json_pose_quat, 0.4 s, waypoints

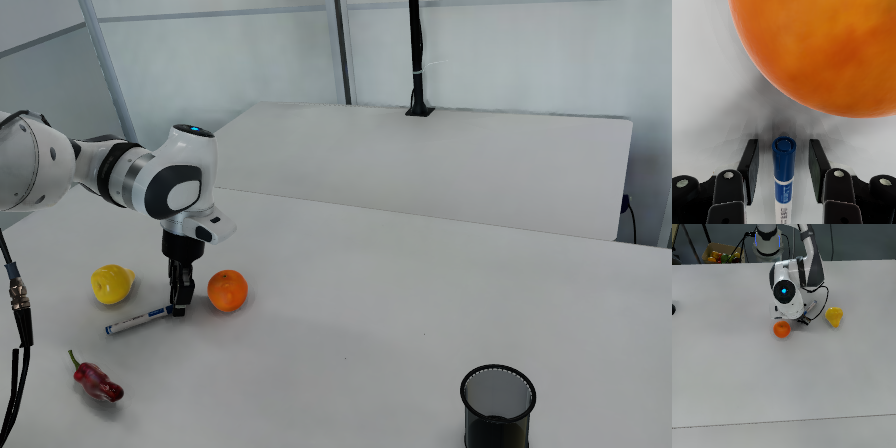R 593 216 15, -29 21 -94, -57 -82 0, 39. Camera 123 -572 679, 66 53 -53, 55 -82 -13
{"arm": {"position": [0.593, 0.216, 0.015], "rotation": [0.056, -0.938, 0.296, 0.170], "gripper": 0.039}}

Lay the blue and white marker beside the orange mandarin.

{"arm": {"position": [0.593, 0.216, 0.055], "rotation": [0.053, -0.938, 0.297, 0.169], "gripper": 0.045}}
